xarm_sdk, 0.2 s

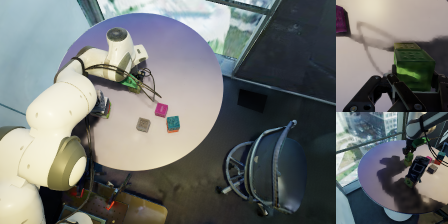R 712 0 101, -1 0 -100, 3 100 0, 55. Camera 321 -304 1051, 28 9 -95, 30 -95 0
arm.set_servo_cartesian([712.0, -0.2, 101.2, -179.9, -0.3, 178.1])
arm.set_gripper_position(528)

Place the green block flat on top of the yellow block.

arm.set_servo_cartesian([713.1, 0.2, 88.5, -179.9, -0.3, 178.1])
arm.set_gripper_position(146)
